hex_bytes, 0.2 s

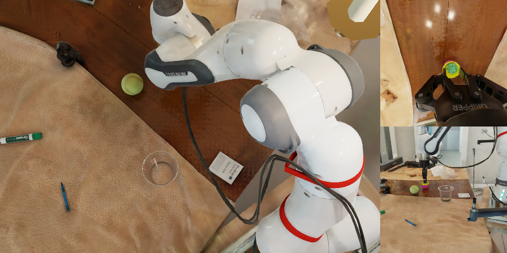R -53 1331 567, 0 100 -1, -57 -1 -82, 47. Camera 1393, 0 96 28, 100 0 0

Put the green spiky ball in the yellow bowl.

8038048028008008007B1
